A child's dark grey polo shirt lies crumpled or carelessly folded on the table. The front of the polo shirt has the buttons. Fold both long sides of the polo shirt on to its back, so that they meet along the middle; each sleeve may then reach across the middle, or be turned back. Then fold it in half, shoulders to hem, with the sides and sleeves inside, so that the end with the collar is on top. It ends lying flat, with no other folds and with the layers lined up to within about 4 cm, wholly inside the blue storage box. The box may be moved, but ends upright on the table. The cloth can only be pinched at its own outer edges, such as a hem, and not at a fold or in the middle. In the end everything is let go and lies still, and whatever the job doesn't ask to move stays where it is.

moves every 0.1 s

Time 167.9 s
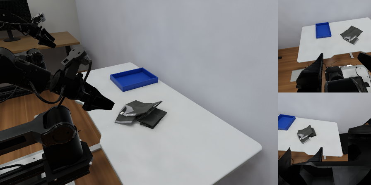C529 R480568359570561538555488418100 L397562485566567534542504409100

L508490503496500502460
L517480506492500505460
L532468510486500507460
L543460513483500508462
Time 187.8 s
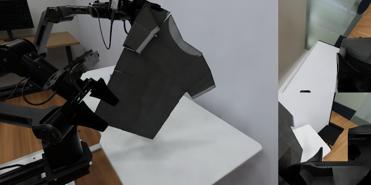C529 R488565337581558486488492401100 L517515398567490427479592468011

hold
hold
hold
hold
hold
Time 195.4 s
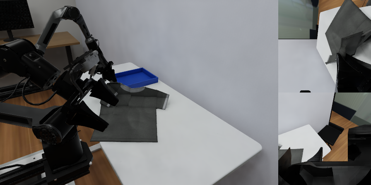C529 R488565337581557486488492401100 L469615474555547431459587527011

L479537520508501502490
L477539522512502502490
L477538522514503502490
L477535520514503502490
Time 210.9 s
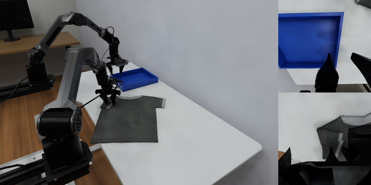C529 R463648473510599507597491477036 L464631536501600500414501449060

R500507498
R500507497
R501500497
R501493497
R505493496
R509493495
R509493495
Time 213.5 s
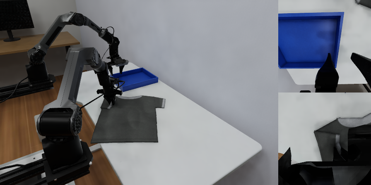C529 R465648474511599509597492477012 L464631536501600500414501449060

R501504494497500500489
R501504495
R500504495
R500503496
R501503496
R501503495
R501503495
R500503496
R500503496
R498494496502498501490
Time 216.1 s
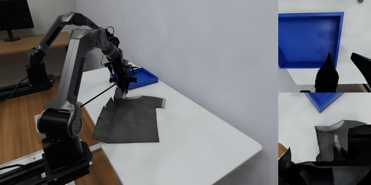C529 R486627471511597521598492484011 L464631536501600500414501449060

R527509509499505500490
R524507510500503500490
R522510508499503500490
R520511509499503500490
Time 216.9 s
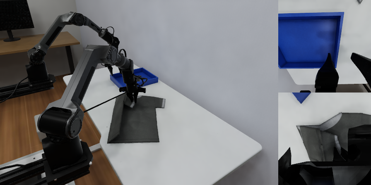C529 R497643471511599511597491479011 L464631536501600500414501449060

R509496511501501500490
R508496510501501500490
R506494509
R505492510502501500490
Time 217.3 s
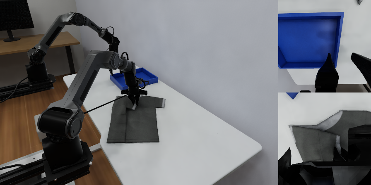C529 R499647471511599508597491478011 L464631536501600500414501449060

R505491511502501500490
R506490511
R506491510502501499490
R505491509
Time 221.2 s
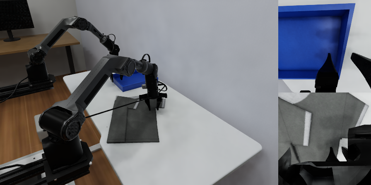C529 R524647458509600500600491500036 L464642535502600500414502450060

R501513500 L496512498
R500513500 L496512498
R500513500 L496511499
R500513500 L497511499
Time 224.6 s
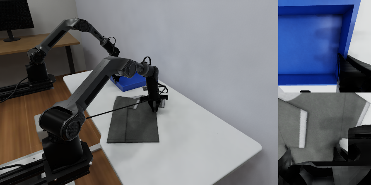C529 R526649458510599502599490500012 L464646534501600499415501448008

R484461496498499497490 L509498479499479500493
R488459502500499496490 L510498481499481500493
R487453506502499495490 L511498481499479499493
R483451505502500494490 L512498480499478499493
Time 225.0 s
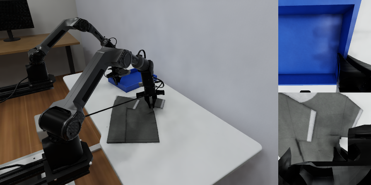C529 R520640456513599499599487501012 L466646528501600500427501432008

R484458504501500495490 L511497482499480499493
R480459505502499494490 L513497482499479499493
R475459504502499493490 L515497481499478499493
R478465503501500494490 L514497483499480499493
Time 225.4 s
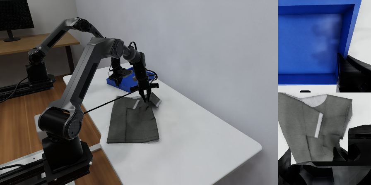C529 R513631456519598498598481502011 L469646523500600500442501419008

R473469504502500493490 L516497482499479499493
R466472504502500493490 L519497481499477499493
R474477503502500494490 L516496485499481499493
R472487504502500492490 L519496485499480498493
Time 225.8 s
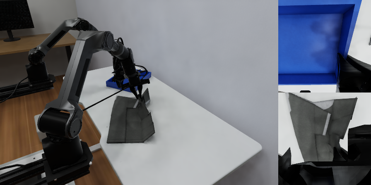C529 R504627456524597498597476502011 L472646519500600501457501410008

R469496505503500490490 L522496484499478498493
R477497504503501491490 L520496487499481498493
R479502505503500491490 L521496487499481498493
R483504506503500490490 L522496488499483498493
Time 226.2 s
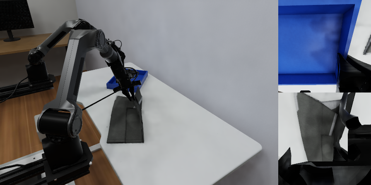C529 R496629456533594499594467502011 L476646516500600501474501403008

R486507504502500490490 L522496488499483498493
R489505503501500492490 L518496490499487499493
R492504502501500492490 L517496491499488499493
R493502503502500492490 L516496492499489499493
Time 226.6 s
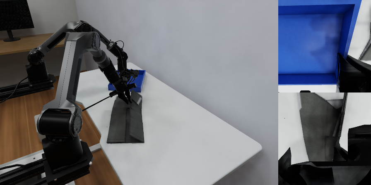C529 R491634456542591499591458502011 L481646514500600501489501401008

R495502503502501492490 L515496492499489499493
R496501503501500493490 L513496492499490499493
R496499503501500494490 L512497492499491499493
R497498502501500494490 L512497492500492499493
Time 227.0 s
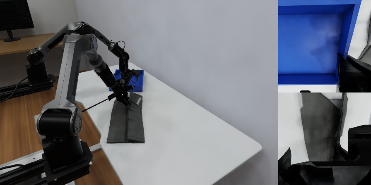C529 R490637456548588500588452502011 L483646513500600501496501400008

R496499502501501495490 L512496492500492499493
R496500501500500495490 L512496492499492499493
R498498500500500496490 L510497494499495499493
R499497499 L508497495500497499493
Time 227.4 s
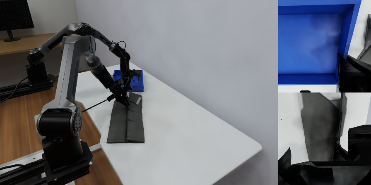C529 R489638457552586502585448502011 L484646512500600501502501400008

R499497499 L507497496
R499496499 L507497496
R499496498 L507497496
R499496498 L507497496
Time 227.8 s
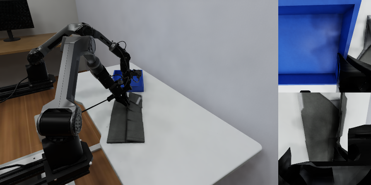C529 R489638457552585502585448502011 L485646512500600501503501400008

R500496499 L506497496
R500497499 L504497497
R500497499 L503497498
R500497500 L503497499
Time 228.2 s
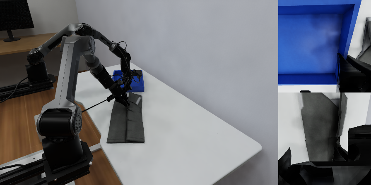C529 R489638457553585501585447502011 L486646511500600501505501400008

R501498500 L502497500
R501498500 L502498500
R500498501 L502498500
R500498501 L501498500
R500498501 L501498500
L501498500
L501498500
hold
L501498500
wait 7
R500500500500500500525 L501499500500500499523
R500500500500500500525 L501499500500500499523
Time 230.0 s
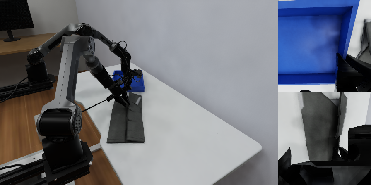C529 R489638457553585501585447502025 L487645511501600501504501400021

R500500500500500500519 L500501501500500500517
L496507501
L494509501
L494508501
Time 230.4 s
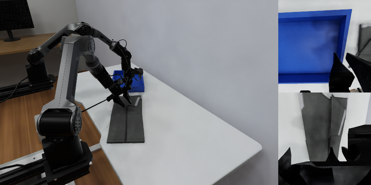C529 R489637457553585501585447502036 L488644511502600501503501400030

L494508501
R498495500498500504500 L495499501502500498500
R495489500497500507500 L496489501505501494500
R494482498495499511500 L497478500508504489500
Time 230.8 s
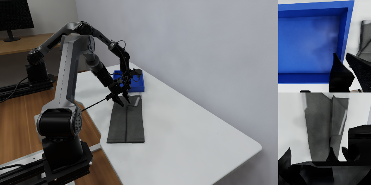C529 R487636457549587499587451503036 L485644510504600503503503400030

R496477496494498514500 L500469499511506484500
R501478490494498516500 L499472493511509481500
R506480486495497518500 L497479488510510480500
R513483481498496518500 L492491482506511480500
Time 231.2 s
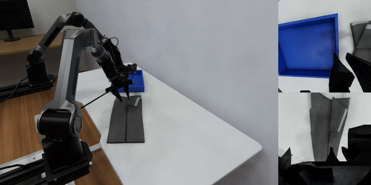C529 R486629455535594495594465506036 L484637509521597512497513401030

R517486477499495518500 L488498478503511480500
R520488474502494517500 L486503474501512479500
R520489475505494517500 L485504473501513479500
R521488477509493515500 L487507474499513479500
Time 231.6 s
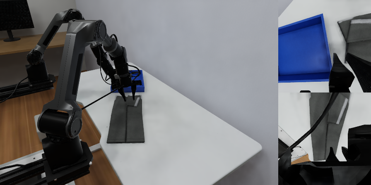C529 R493623445513599497599487510036 L477639501544589510488516402030

R522487478512493514500 L489508477497512479500
R522487479514493511500 L493513483496510481500
R520488482513494508500 L493517488495507485500
R517490486512495505500 L495516492495505488500
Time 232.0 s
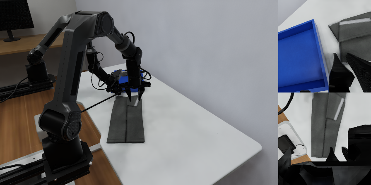C529 R499618438499600509599499515036 L475644496562579502482516403030

R511494493508496502500 L496510494497504492500
R510496494507497501500 L497507495498503496500
R509497494507498500500 L497507496
R510496494507498500500 L497508497
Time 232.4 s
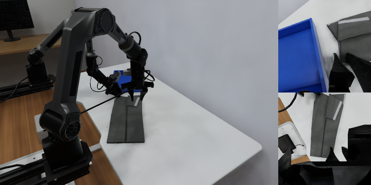C529 R502616435496599516598501517036 L475646495566576499482514403030

R510497495506498500500 L498507497
R510497495506498499500 L499507498
R509497495506499499500 L498508498
R509497495505499499500 L497510498
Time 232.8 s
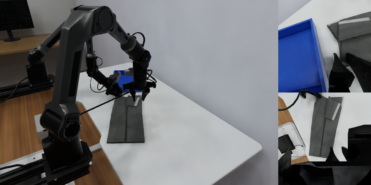C529 R503615433495598521598501519036 L476646495567574499482515403030

R509497496505499499500 L496511497499502502500
R507499498503500499500 L495511497499502503500
R505500499 L493511497499502503500
R504501500 L492511496500502503500
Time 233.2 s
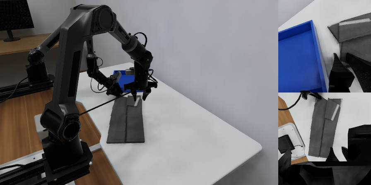C529 R504614432494597523598501520036 L477647496569573498481515403030

R504501500 L492511496500502504500
R504501500 L492511496499501504500
R504501500 L492511496499501504500
R504501500 L492510496499501504500
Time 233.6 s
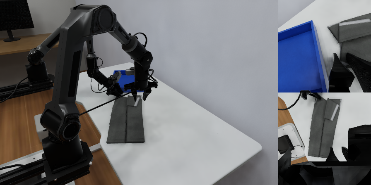C529 R505614432495597524598500519036 L477647496569572498481515403030

R503501500 L492510496500501504500
L491510496500501504500
L491510496499501504500
L491510496499502504500
L491510496499501504500
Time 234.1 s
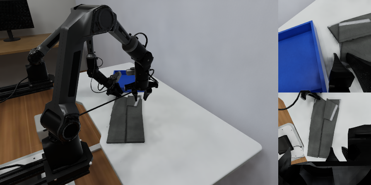C529 R505614432496597525598500519036 L477647495569572498481515403030

L491510497500501504470
L491510496500501505470
L492510498500501505485
L491510499499500505488
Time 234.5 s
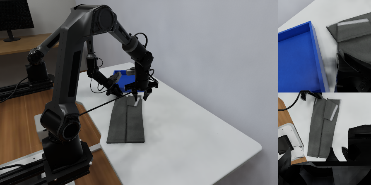C529 R505614432496597525598500519036 L477647495569572497480515403012

L493508499499500504489
L493507499500500503489
L493507500500500503490
L493507499500500503490
L493507499499499503490
L493507499499500503490
L493507499499500503490
L493507499500500504490
L493507499500500503490
L493507499500500503490
L493494499502499505490
L493481499505498507490
L495461502510497510490
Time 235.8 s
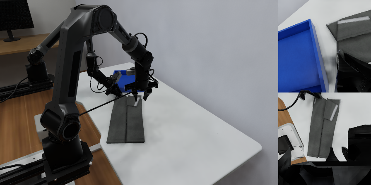C529 R505614432496597525598500519036 L475645495564577500480517404012

L498444504513497510490
L505432511512496506490
L508430518509495503490
L508434527505492502490
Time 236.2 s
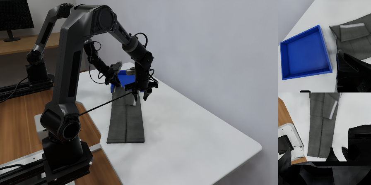C529 R505614432496597525598500519036 L473631497554583511480525405012

L510436533503491501490
L512435540502491499490
L512435544502491498490
L511437546502492498490
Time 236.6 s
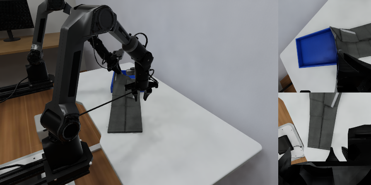C529 R505614432496597525598500519036 L475612510547586517489525404012

L511438548502492498490
L509442551500494498490
L507445554499495497490
L506452550498497496490
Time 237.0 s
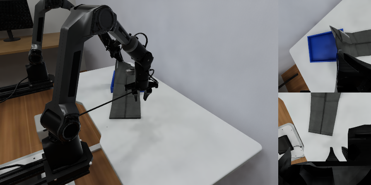C529 R505614432496597525598500519036 L477599526543588518495523403012

L504457547498497495490
L504463542498498495490
L503470540498498496490
L503473542498498497490
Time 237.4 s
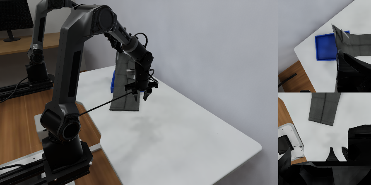C529 R505614432496597525598500519036 L476591540544588515498518402012

L502474542499498497490
L501476544501498497490
L500479545502499497490
L499481545503500497490
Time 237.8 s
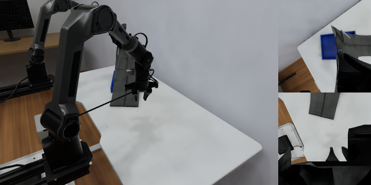C529 R505614432496597525598500519036 L476588553543589513500515401012

L499483545503500497490
L498483546503500497490
L498483544503499496490
L499484532503500496490
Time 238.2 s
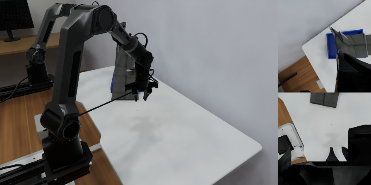C529 R505614432496597525598500519036 L474588567543589513500514401012

L501485526503500496490
L502484523504500497490
L502484522504500497490
L501484521504499497490
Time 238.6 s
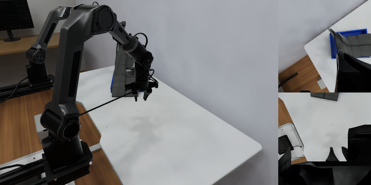C529 R505614432496597525598500519036 L473588573544589512500514401012

L501484519504500497490
L501484517504500497490
L501484515504500497490
L501484514504499497490
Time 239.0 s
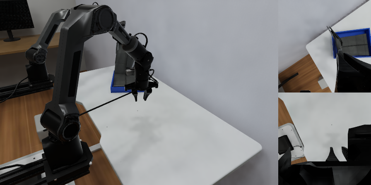C529 R505614432496597525598500519036 L473588577543589513500514401012

L501484514504499497490
L502484512504499497490
L502484509504500497490
L502485507504500497490
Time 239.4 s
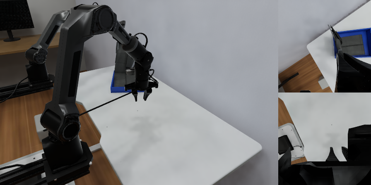C529 R505614432496597525598500519036 L472588579544589513500514401012

L502484506504500497490
L503484506504499497490
L503484505504499497490
L503484505504499497490
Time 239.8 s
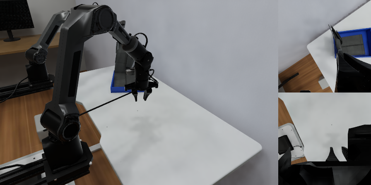C529 R505614432496597525598500519036 L472588580544589513500514401012

L502486505503500497490
L502486504503500497490
L502489503503500498490
L502493502
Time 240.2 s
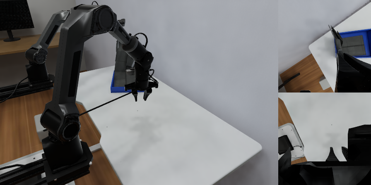C529 R505614432496597525598500519036 L473585581545588515500517401012

L501497501
hold
hold
hold
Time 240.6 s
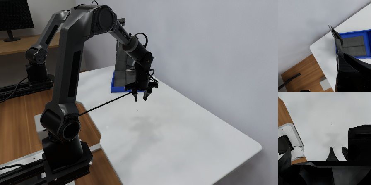C529 R505614432496597525598500519036 L473584581546587516500518402012

hold
hold
hold
hold
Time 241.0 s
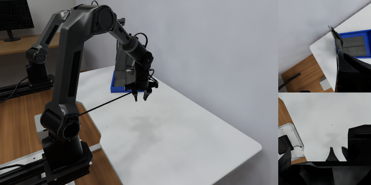C529 R505614432496597525598500519036 L473584581546588516500518402012

hold
hold
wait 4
L499509492497500500490
L498518484495500500490
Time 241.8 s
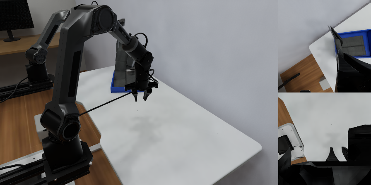C529 R505614432496597525598500519036 L472586580545588514500516401012

L497525474494499501490
L498527468494498501490
L500523470495499500490
L502519467497497499490
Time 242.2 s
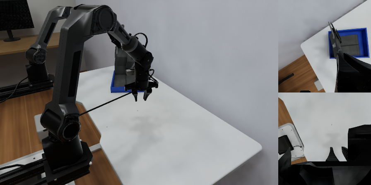C529 R505614432496597525598500519036 L471594570544589509502509400012

L501518465499495499490
L502516466501495499490
L503517465503495498490
L503518464504495497490
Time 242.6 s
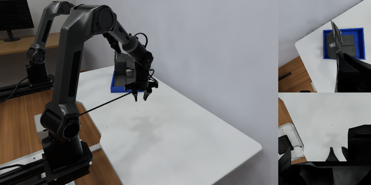C529 R505614432496597525598500519036 L471599558545588513507511401012

L502517467504495497490
L502519468506496496490
L502521468508496496490
L502519472509497496490
